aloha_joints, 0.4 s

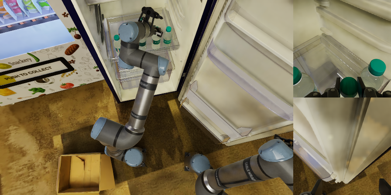R joints -139 -75 -44 -131 111 -45, 142 -443 726, 49 -1 -87, -1 -100 0, 88. L joints 73 -78 46 -102 -98 7, 674 118 681, 63 -33 -70, -46 -89 1, 29. Camera 31 78 1490, 30 7 -95, 9 -100 -5
[1.281, -1.368, 0.795, -1.781, -1.709, 0.117, 0.34, -2.426, -1.309, -0.765, -2.280, 1.942, -0.784, 1.00]

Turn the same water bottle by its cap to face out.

[1.405, -1.266, 0.661, -1.641, -2.080, 0.497, 0.23, -2.426, -1.309, -0.765, -2.280, 1.942, -0.784, 1.00]
